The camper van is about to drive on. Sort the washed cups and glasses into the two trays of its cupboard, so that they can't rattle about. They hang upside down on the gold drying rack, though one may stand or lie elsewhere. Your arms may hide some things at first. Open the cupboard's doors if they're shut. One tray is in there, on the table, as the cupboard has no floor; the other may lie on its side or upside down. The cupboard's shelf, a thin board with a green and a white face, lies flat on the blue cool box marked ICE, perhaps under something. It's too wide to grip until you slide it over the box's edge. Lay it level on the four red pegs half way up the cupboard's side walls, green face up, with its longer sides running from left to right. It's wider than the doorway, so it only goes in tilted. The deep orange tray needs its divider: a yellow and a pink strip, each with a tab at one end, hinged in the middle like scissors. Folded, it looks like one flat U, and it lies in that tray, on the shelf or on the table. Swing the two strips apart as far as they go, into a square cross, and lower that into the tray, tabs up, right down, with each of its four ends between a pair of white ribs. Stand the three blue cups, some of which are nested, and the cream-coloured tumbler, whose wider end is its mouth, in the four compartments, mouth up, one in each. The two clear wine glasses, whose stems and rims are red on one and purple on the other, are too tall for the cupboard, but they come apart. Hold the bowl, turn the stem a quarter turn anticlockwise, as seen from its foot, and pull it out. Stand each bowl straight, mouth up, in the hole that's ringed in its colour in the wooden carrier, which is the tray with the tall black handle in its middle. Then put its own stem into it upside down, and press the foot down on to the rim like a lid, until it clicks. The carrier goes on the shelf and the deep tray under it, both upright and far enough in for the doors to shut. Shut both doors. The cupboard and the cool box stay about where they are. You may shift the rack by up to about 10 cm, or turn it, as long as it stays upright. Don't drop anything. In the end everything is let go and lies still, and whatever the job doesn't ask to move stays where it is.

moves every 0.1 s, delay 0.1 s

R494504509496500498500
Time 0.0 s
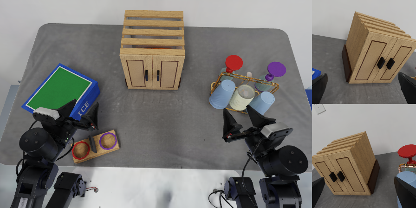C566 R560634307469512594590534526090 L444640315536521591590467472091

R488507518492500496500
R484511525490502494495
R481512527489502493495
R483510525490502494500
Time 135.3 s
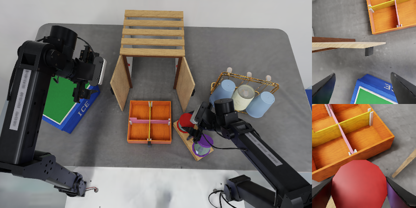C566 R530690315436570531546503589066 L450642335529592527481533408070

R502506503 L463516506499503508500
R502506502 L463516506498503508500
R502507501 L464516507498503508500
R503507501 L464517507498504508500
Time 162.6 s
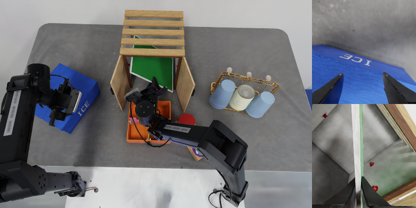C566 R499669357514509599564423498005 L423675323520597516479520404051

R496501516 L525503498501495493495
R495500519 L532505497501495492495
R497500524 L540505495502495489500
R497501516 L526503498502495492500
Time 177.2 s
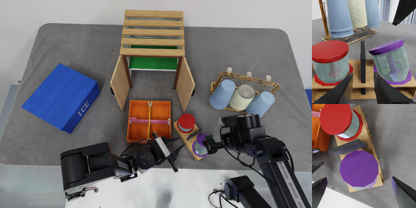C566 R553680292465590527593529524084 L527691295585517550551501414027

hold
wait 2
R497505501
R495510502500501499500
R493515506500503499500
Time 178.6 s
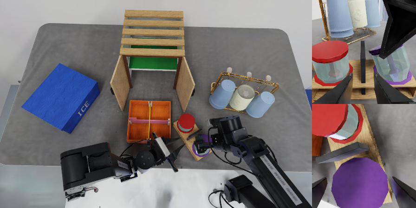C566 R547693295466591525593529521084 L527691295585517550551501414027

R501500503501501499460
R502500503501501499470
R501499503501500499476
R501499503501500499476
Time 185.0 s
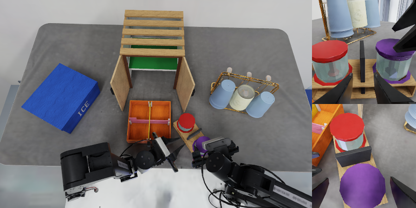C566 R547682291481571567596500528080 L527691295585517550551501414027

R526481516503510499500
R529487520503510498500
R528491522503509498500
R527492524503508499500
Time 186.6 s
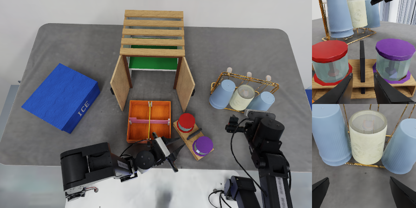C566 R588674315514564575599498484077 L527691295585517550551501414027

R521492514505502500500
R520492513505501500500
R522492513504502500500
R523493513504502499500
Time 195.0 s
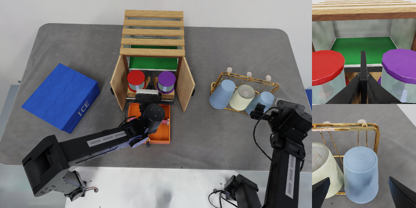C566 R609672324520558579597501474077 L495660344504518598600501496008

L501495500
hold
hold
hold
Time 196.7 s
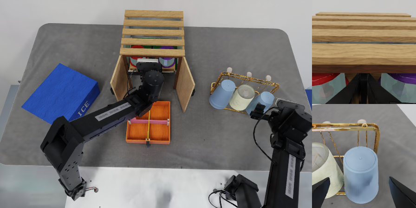C566 R609672324520558579597501474077 L496655372503519598600499497008

L502508518
L503509512
L502509508
L502508504
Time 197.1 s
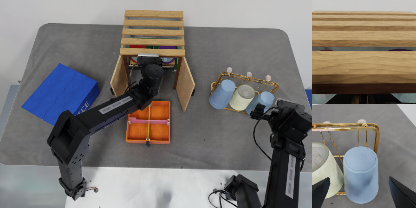C566 R609672324520558579597501474077 L496657377503520598600499497008

L502506503
L502504503
L501504502
L501504502500501501515
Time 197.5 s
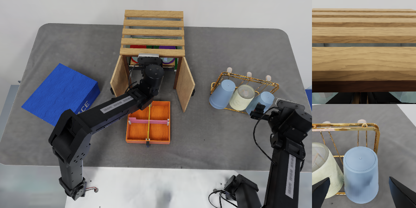C566 R609672324520558579597501474077 L497658377503520598600499497008

L501503502500501501515
L501505502500501501511
L499510501498501502500
L499509500
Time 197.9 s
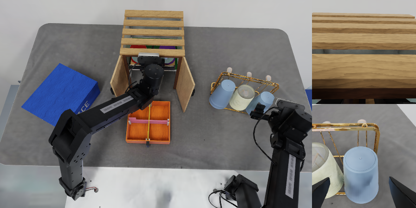C566 R609672324520558579597501474077 L497656377504517598600498496021

L500508500
L501506499
L501504492
L501501485
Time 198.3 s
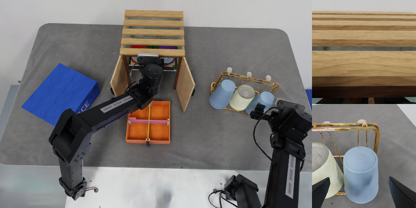C566 R609672324520558579597501474077 L496659377504519598600500496021

L502496481
L500492482
L499494485
L499495487
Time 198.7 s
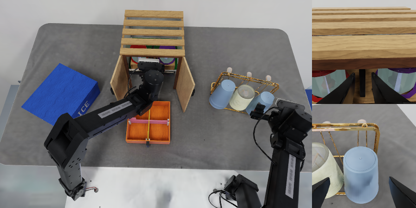C566 R609672324520558579597501474077 L497658371505519598600501495021

L499495492
L499495493
L499495492
L499495491
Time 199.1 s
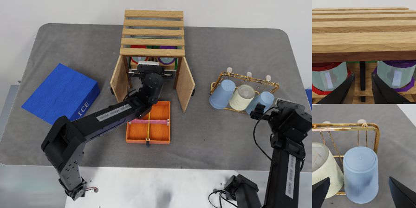C566 R609672324520558579597501474077 L497657368505519598600501495021

L499495491
L499496492
L499496494
L499496497
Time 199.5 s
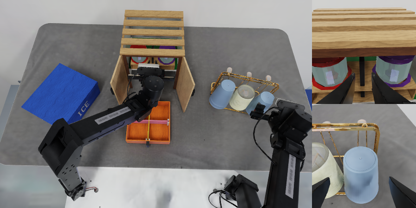C566 R609672324520558579597501474077 L497657366505519598600501495021

L499497498
L499497498
L499497499
L499497499
L499498499
hold
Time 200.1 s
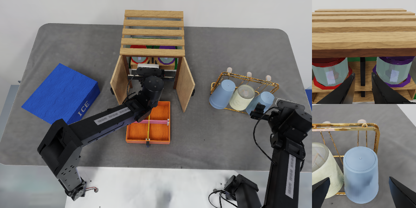C566 R609672324520558579597501474077 L496656365505519598600500495021

hold
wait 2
R501503506 L499498495499500496500
R502506511 L497497490498500492500
R504508517499501500500 L496492487498500487500
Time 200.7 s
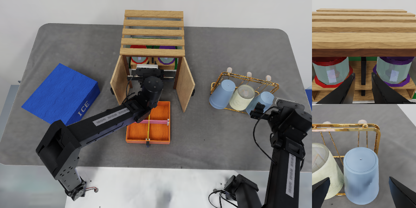C566 R609673326519558579597501475077 L496655363505520598600496496021

R506510520 L496490486498501484500
R506509520 L497484488497501481500
R506508518 L497481491497501479500
R505506515 L497477494497502479500
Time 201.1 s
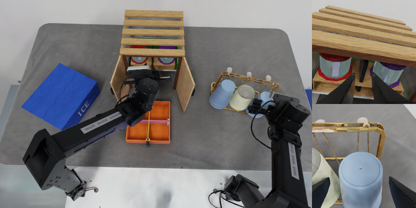C566 R611678333519560578597501475077 L493649359509521597596473497021

R504504512 L495473496497502479500
R503501507 L494471493496503479500
R502500503 L495471489496504479500
R501499502501501500460 L499474480496504481500
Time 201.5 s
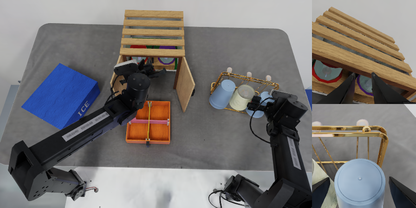C566 R611679336520559578597501475077 L491640356517522596587451496021

R501500501500501500460 L502476474496505482500
R501500500500501500474 L503484480497504487500
R500500500500501500475 L505487478498504489500
R500501500500500500475 L508489471498505489500
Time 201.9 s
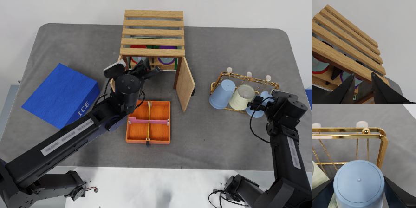C566 R611679336520559579597501475062 L491630347526521594574432495021

R500501500500500500475 L508487468498505488500
R501496500 L509487468498505488505
R501492500 L510490467498505489505
R501488500 L509490467498505489500
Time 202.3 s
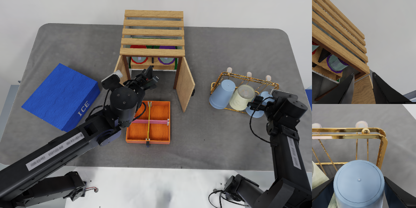C566 R612678336520559578597501474062 L494625335535519592563423492025

R500481500 L509489468498506489500
R500475499 L510488467499507488500
R500476499 L509490472499506489500
R499473498 L509489475499506489500
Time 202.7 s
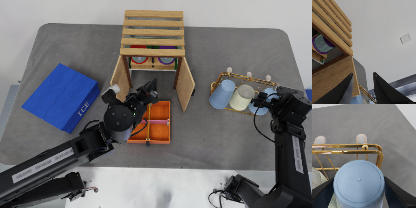C566 R612671337521558579597501474062 L498621322546515588550414489026

R499468497 L510488475498508489500
R499468497 L509488478498508489500
R495470496499499503490 L511488479498509489500
R490469496499499505490 L515488479498510489500
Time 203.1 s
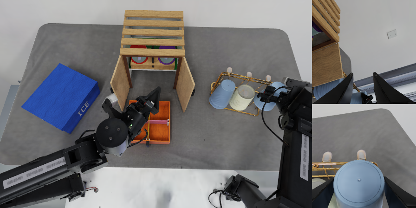C566 R612657336521558578596501473062 L502616312556509583534407487026

R491476497500499505490 L513490484499508491500
R483481497501499509490 L512491487499507492500
R475483497500499514490 L512491488499507493500
R466483501502499518490 L509494492499505495500
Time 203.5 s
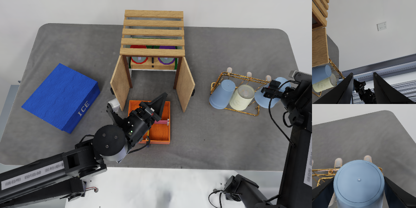C566 R607648335515559579596511474062 L506613306564505577523403487026

R463488502502499521490 L505496496500503498500
R462491503502499523490 L502497499
R462489503502499523490 L502498499
R462488500502499523490 L501498499
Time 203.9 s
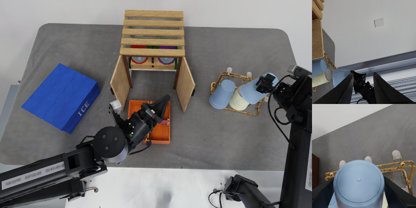C566 R593644337499559581590536475062 L507613306565504576521403487026

R462487497501499522490 L501498500
R462485494500499522490 L501498500
R463483492500498522490
R464481490500498523490
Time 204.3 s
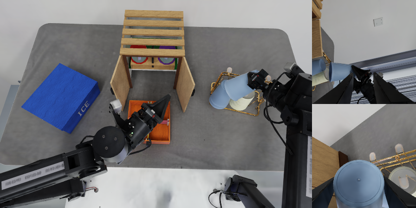C566 R579638336482555582577560476062 L507612306566504575520403487026

R465481490499498523490
R465479489498497522490
R466478488498497522490
R465479487497496522490
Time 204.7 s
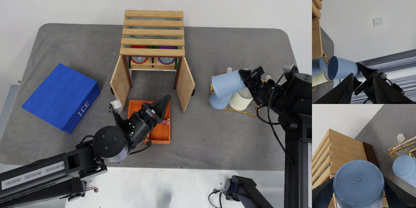C566 R566631333466548581557579477062 L507613306566504575521403487026

R465480487496496522490
R464484487495495521490
R463486487495495521490
R477490492498497513490
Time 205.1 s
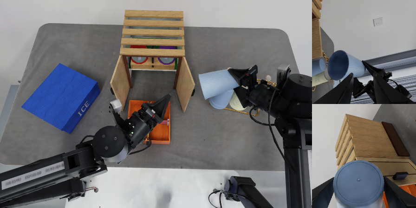C566 R554626329452543576538589475062 L507612306566504575521403487026

R476493493497496513490
R472495492496495514490
R475496493497495512490
R479495494498496510490
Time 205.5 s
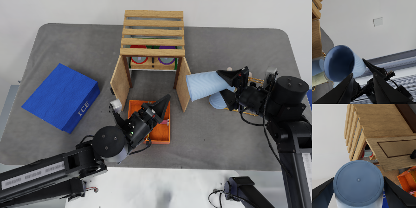C566 R543624326440537571523593471062 L507612306566504575521403487026

R481496495498497509490
R482496495499497508490
R486496497499498507490
R491496498500498505490
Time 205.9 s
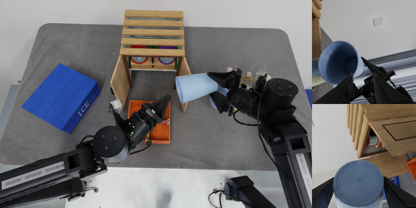C566 R536624324433532567514594469062 L507612306566504575521403487026

R493497498500499504490
R493498498500499504490
R492497498500498504490
R492497498500498504490
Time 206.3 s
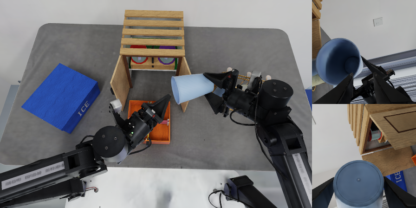C566 R534624324431530566510594467062 L507612306566504575521403487026

R492497498500498504490
R494497498500499503490
R497497499
R499497499
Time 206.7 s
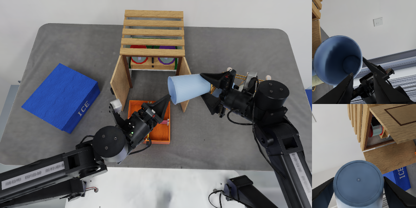C566 R531624323429528564507594466062 L507612306566504575521403487026

R499497499
R500497499
R500498500
R500498500
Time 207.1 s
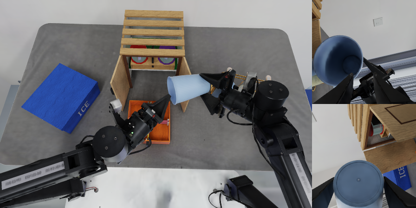C566 R531624323429528564506594466062 L507612306566504575521403487026

hold
hold
hold
L503500505499500500500
L506499510499500501500
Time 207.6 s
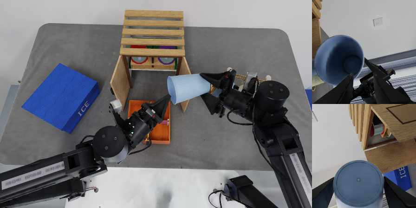C566 R531623323429528565506594467062 L507612306566504575521403487026

L510501515498500502500
L512502517
L513503516
L513502515
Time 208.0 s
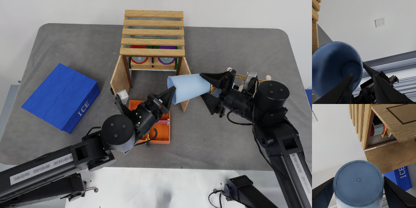C566 R531623323429528565506594467062 L512612313565506575523403488026

L511501512
L508500509
L504500504499500500474
L502499501499500500474
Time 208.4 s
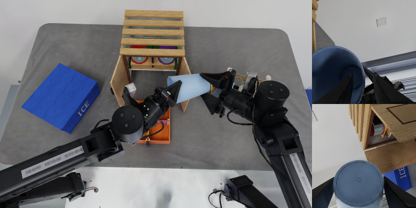C566 R531623323429528565506594467062 L515613316566506575523403488013

L501500500499500500488
L501499500499500499495
L501499500499500498495
L501499500499500498495
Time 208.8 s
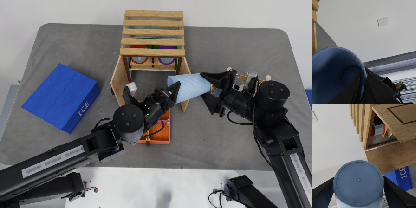C566 R532623323429528565506594467062 L515613317565508576525404489006

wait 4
R500500500501499499515
R500500500501499499515 L500498499
R499499499500499500511
hold
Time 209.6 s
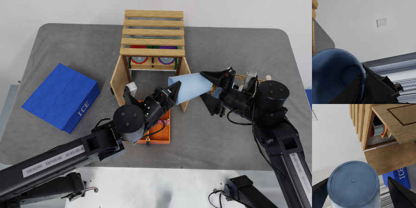C566 R531624323429528565508594468074 L516612316565507575521403490004

L499502500
hold
hold
R505499496 L496502499
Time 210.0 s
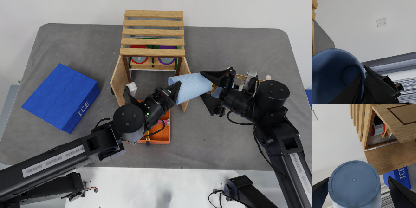C566 R531623323429528564507594468075 L516612316565507575522403489004

R509498492 L494501498
R516496488 L493501498
R520495486 L493501499
R524496488 L495502500
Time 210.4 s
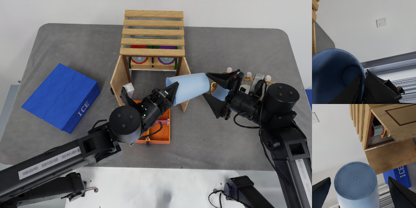C566 R536622320429527565506594467075 L514612315565507575522403489004

R527498489 L497502501
R525500493 L499503501
R521501495 L500503501
R511501497 L500507500500500505497
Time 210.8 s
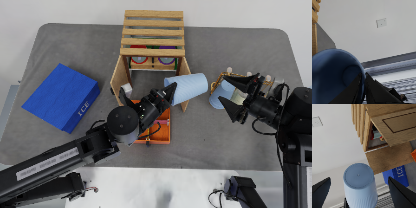C566 R548620317430527566505594467075 L513612315565507575523403489004

R502501497 L501512499499501509497
R499500498 L502519499499502514497
L504523498498502518497
L505528498498502521497
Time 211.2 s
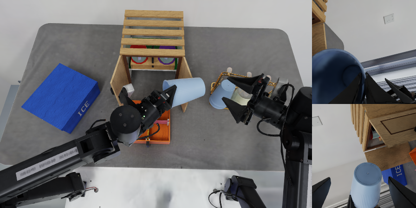C566 R549620316429527565506594467075 L513617315565515574534407489004

L504530498498503522497
L504531500498503523497
L505530501498503523497
L504530502498503522497
